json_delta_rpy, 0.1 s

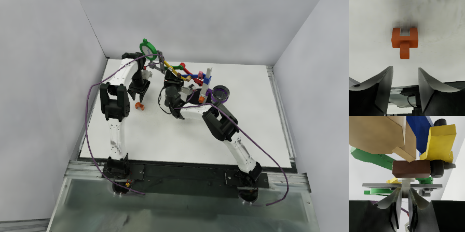R 500 108 186, 99 -9 6, 6 2 -100, 12. L 382 277 97, -7 2 -100, -26 -96 0, 39. Camera -159 42 930, 47 3 -88, 6 -100 0

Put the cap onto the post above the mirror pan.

{"right": {"grip": 0.00}, "left": {"position": {"x": -0.9, "y": 0.0, "z": -5.6}}}
